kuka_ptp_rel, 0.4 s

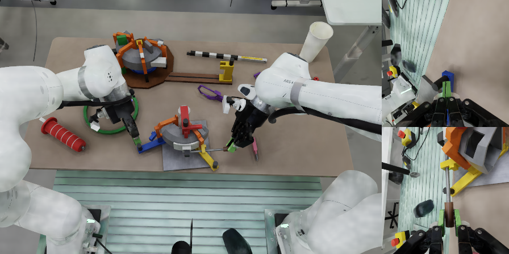R joints 55 -22 -29 -152 32 114 -76, 231 -139 108, -49 45 -75, 86 10 -50, 15. L joints -16 -7 -5 -145 -31 107 -120, 265 183 51, -55 -31 -78, 67 39 -63, 0. Camera -150 0 1036, 44 0 -90, 2 -100 1

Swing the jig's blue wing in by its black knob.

R: GRIP(0.2)
L: PTP_REL {A1 -2.20, A2 -1.86, A3 -1.49, A4 -4.04, A5 -5.82, A6 -1.15, A7 0.72}
L: GRIP(0.2)
